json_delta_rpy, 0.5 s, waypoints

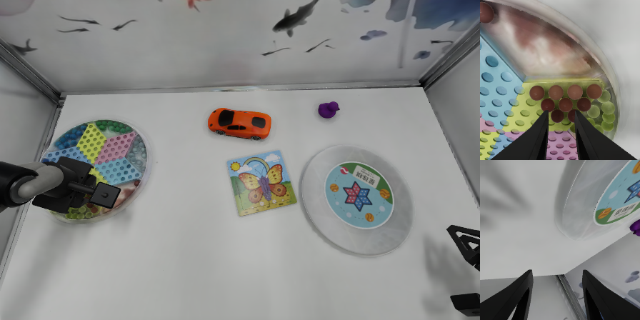R 377 -460 86, 69 7 -72, 39 80 46, 44. L 481 337 48, 3 7 -100, -96 27 -1, 23. Camera 350 -4 551, 39 -2 -92, -1 -100 1

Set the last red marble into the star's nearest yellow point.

{"right": {"position": {"x": -0.3, "y": 0.1, "z": -0.3}, "grip": 0.50}, "left": {"position": {"x": 33.2, "y": -88.2, "z": 1.9}, "rotation": {"roll": 14.9, "pitch": -3.8, "yaw": -8.3}, "grip": 0.19}}
